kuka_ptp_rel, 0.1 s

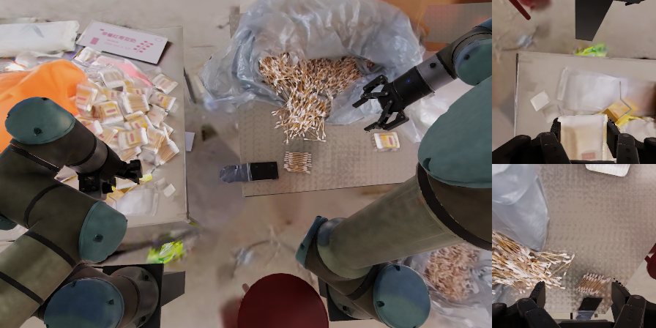R joints 52 -80 110 -92 -68 -144, 446 -352 128, -12 57 -82, -98 -20 1, 76. L joints 62 -119 143 -115 -91 -34, 286 299 114, 0 0 -100, -13 99 0, 51. Camera 79 5 762, 35 -3 -94, -4 -100 2

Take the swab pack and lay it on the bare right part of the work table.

R: PTP_REL {A1 2.22, A2 -0.20, A3 -0.38, A4 0.75, A5 0.59, A6 0.53}
L: PTP_REL {A1 -3.14, A2 3.10, A3 -1.74, A4 -1.42, A5 0.01, A6 3.64}
L: GRIP(11.3)
